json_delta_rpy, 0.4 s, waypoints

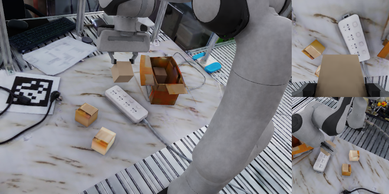R 492 -7 237, -45 17 -88, -21 -97 -8, 60. Camera -90 470 815, 47 -54 -69, -56 -79 24

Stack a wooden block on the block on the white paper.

{"arm": {"position": {"x": -9.2, "y": 85.3, "z": -35.8}, "rotation": {"roll": -0.4, "pitch": 12.0, "yaw": -29.7}, "grip": 0.25}}
